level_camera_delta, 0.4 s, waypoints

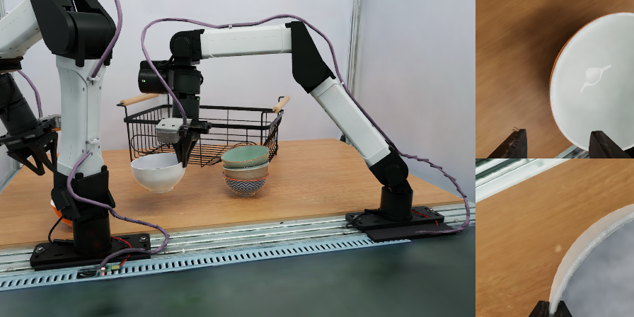R -116 252 886, -6 98 -17, -98 -3 18, 4. L -390 252 841, 31 94 15, 93 -27 -26, 33. Camera 371, 0 26 96, 100 0 0

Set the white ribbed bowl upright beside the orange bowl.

R486554484494492507496 L500500500500500500501
